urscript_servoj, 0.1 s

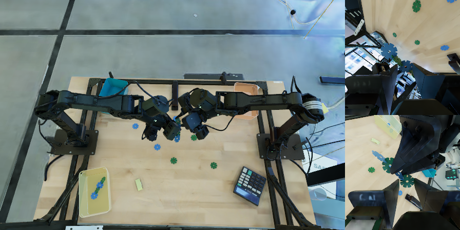R joints -5 92 74 -26 -3 -49, 40 -10 224, 2 71 -71, 72 48 50, 31. L joints 4 91 74 -27 2 139, 13 7 225, -1 -71 -71, 72 49 -49, 31. Camera -305 16 1027, 42 1 -91, 2 -100 0
servoj([-0.0806, 1.6078, 1.2912, -0.4601, -0.0465, -0.8481]) # right
rq_move(154) # right
servoj([0.0641, 1.5914, 1.2882, -0.4741, 0.0341, 2.4190]) # left
rq_move(155) # left

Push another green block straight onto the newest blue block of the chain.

servoj([-0.0700, 1.6062, 1.2877, -0.4559, -0.0505, -0.8414]) # right
rq_move(171) # right
servoj([0.0625, 1.5909, 1.2878, -0.4736, 0.0204, 2.4111]) # left
rq_move(172) # left
